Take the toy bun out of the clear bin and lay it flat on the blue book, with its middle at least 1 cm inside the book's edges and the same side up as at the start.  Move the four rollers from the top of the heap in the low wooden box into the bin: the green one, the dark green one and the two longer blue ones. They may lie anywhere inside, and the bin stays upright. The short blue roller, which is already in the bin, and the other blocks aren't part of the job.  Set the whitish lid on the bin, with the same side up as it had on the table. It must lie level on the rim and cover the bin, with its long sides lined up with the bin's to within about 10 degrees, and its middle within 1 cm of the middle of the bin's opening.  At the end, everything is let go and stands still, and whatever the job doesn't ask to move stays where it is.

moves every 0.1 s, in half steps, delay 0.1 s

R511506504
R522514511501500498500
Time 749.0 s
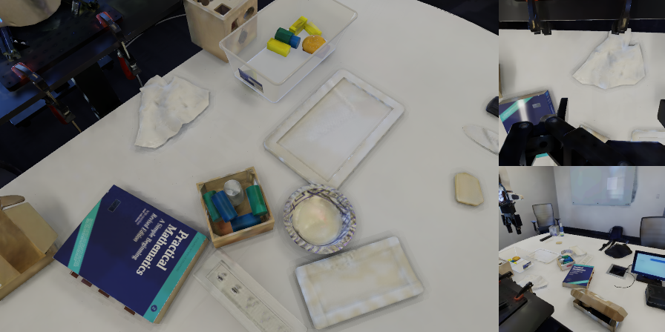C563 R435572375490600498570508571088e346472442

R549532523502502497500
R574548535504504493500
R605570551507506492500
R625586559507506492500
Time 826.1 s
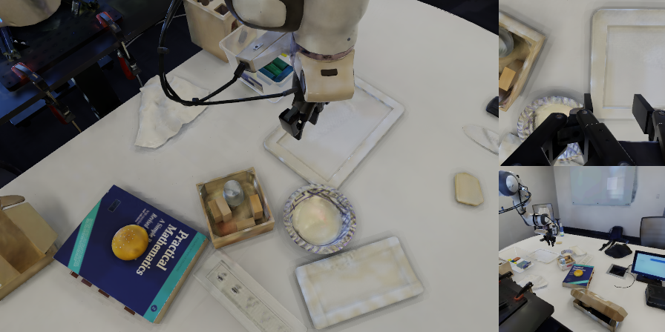C563 R528637337501600497569502572046e436507381

R497500505508496502500
R497500505508496502500
R497500505508496502500
R497500505507496504500
hold
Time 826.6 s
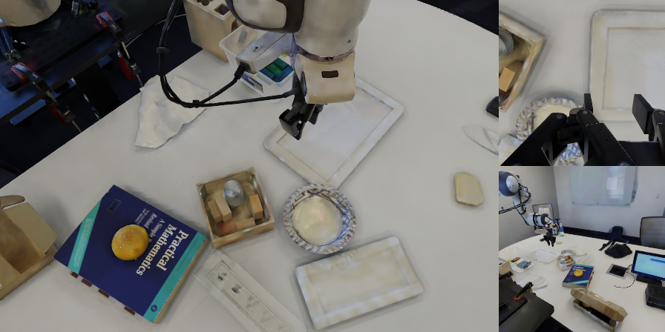C563 R528637337500600498568501573046e437507380

hold
hold
hold
hold
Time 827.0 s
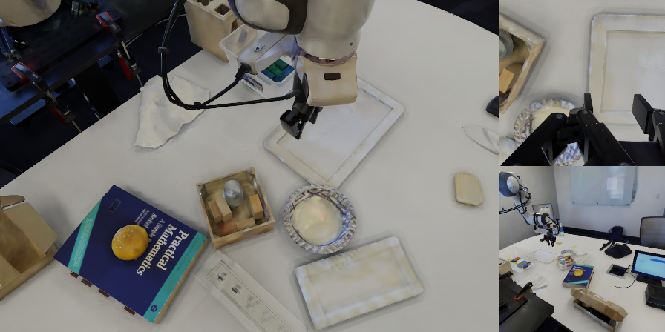C563 R528637338499600500567500574046e437508380

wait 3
R498520499
R498540499
R498578496
R501608494499502497500
R505624491
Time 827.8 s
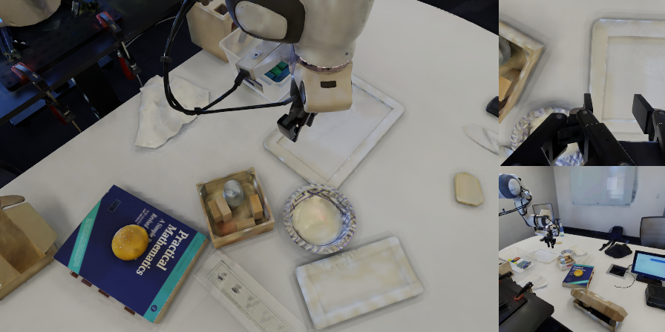C563 R526643339498600501568501574046e438511379

R509628489496502495500
R513616487496500495500
R515600486494500494500
R519574484494500494500
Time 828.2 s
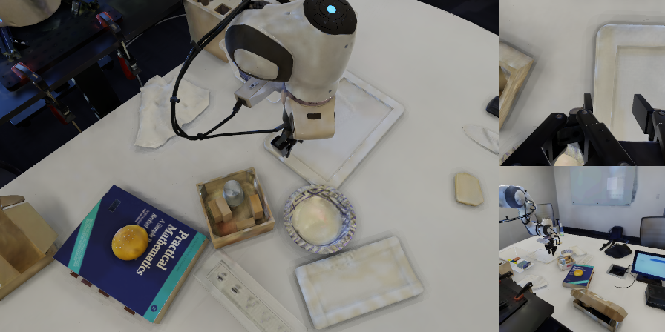C563 R525663340497600503568499573046e441523377

R518554483491500495500
R518540483491498495500
R516532484491498495500
R513530487493498496500
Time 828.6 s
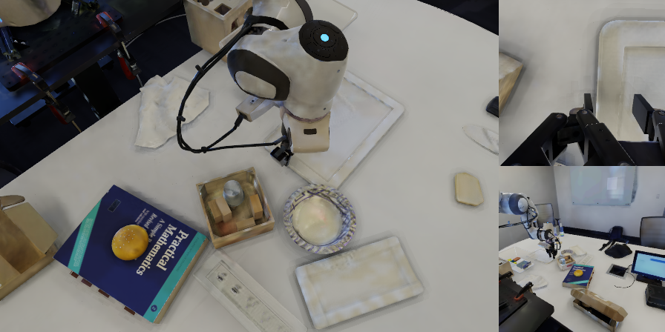C563 R525670339498600503569499573046e443530376

R512532488493498496500
R512528488493498496500
R512524488493498496500
R512516488491498495500
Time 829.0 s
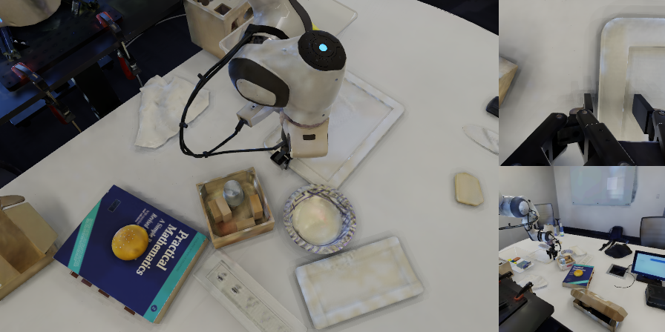C563 R526674339498600504569499573046e443534375

R512510488491498495500
R508510491493498496500
R508508491492498498500
R505510491492498498500
R505510491492498498500
R504508493492498498500
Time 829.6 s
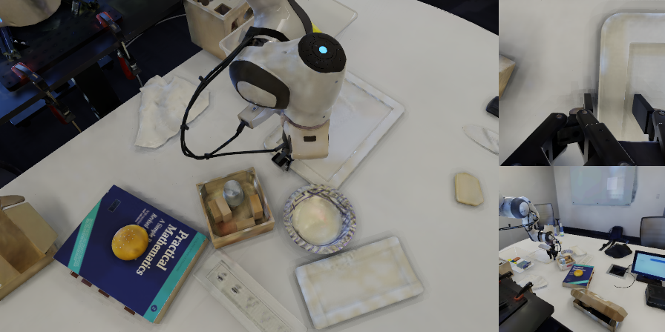C563 R527674338499600503569499573046e444535376

R503508495
R499508497
R497508498
R496508500
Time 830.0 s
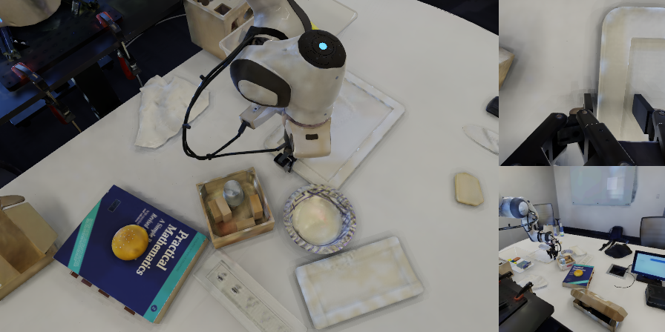C563 R528674338500600500568500574046e444535377

R496508500
R496508500
R496508500
R496508500
R496508500
R496508500
R496508500500502500460
R496508500500502500460
R493510500500502500460
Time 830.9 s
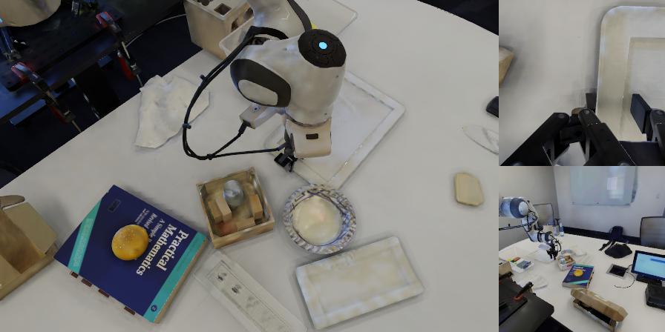C563 R528674337500600500568500574038e444535377

R488512500501502503467
R488512504501502503474
R488512504501502503475
R488512504501502503475
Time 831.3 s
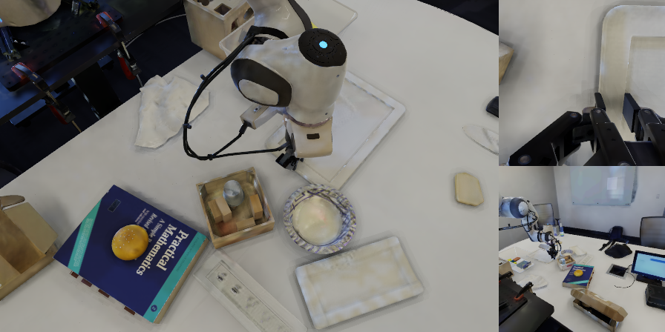C563 R529674337501600499568500574025e444535377

R488512504
R488512504
R488512504
R488512504
R484500511
R481490519
R478472524
R478454529
R482418534503502502490
R485380533
R489344533
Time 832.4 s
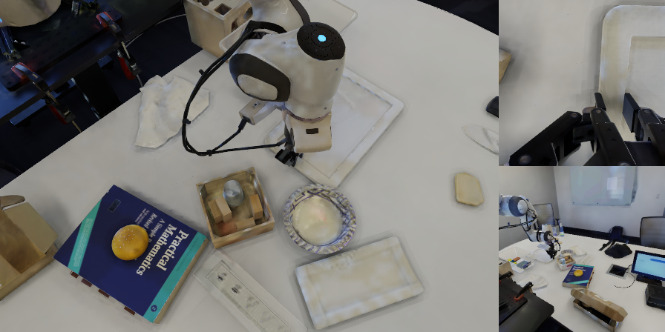C563 R528671339501600499567500574025e444531378

R487324537
R478318545505504503490
R472320551507504504490
R446350582509504505490
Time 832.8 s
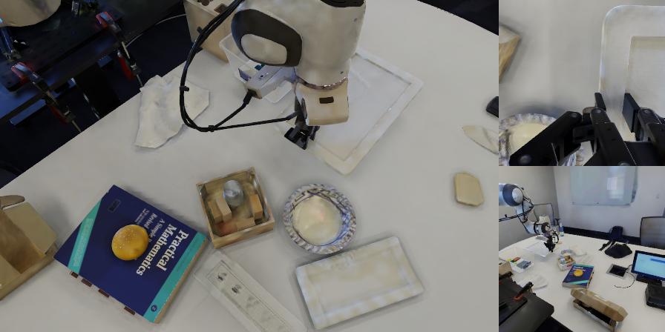C563 R532651340504600498567499574025e441517380

R424380611509504505490
R398422642508504507490
R383452660506504506490
R378468667505504503490
